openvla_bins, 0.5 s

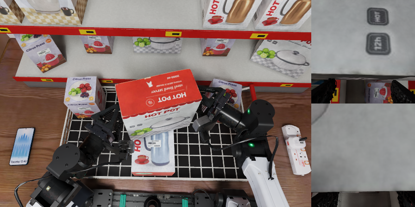R 122 -26 625, -78 -54 32, -1 -51 -86, 63. L -110 30 594, 50 -75 43, -1 49 87, 62. Camera 864, 1 -41 -91

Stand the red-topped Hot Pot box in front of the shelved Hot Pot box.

119 132 110 133 120 112 176 138 128 110 132 138 142 176
